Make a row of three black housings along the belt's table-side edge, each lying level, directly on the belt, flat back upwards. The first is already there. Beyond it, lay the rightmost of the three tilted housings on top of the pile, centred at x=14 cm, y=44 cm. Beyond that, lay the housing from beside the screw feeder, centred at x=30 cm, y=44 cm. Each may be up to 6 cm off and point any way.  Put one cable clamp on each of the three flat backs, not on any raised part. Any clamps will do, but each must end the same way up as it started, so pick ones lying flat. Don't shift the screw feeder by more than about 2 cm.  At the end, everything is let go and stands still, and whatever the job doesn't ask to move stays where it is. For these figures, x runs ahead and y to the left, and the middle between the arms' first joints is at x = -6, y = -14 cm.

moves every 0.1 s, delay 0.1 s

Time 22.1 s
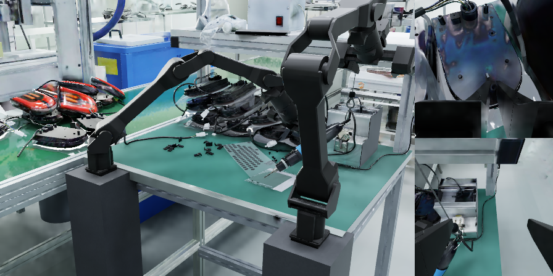C519 R602548524546562563581500441085 L573605581553577535553502415005

L492476491
L498490497
L500497502
L501496502
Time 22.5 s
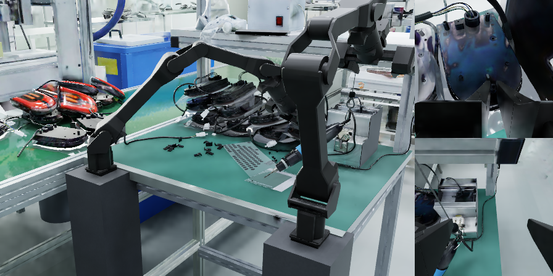C519 R602548524546562563581500441085 L571599578554577535553502415005

L501496501
L500497501
L500498501
L500498501
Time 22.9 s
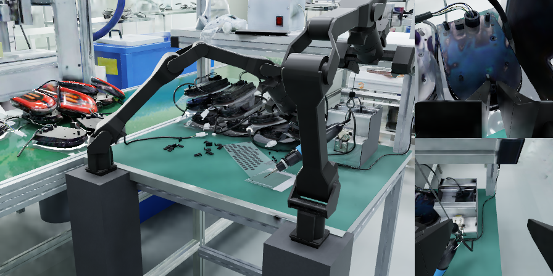C519 R602548524546562563581500441085 L571599578554576535553502415005

L500498501
hold
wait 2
L496496496
L492492493
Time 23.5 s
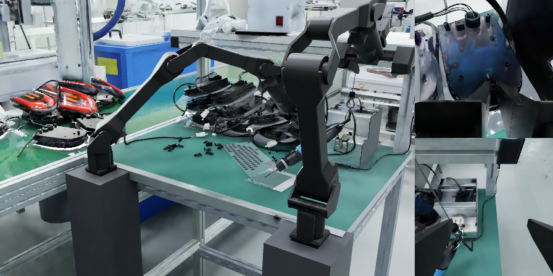C519 R602548524546562563581500441085 L571598578554576536553502415005

L486486487
L482481483
L476475476
L472470472
